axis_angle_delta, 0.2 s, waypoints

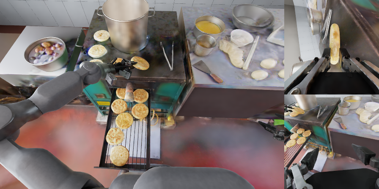R 303 -443 418, 73 32 -60, 40 -92 0, 88. L 655 118 317, 60 -67 -44, -29 34 -90, 19. Camera 107 63 948, 48 2 -88, 4 -100 0

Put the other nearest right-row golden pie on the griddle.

left position: 2.7 0.1 -1.2; rotation: -0.34 0.00 0.94 1.5; gripper: 1.1
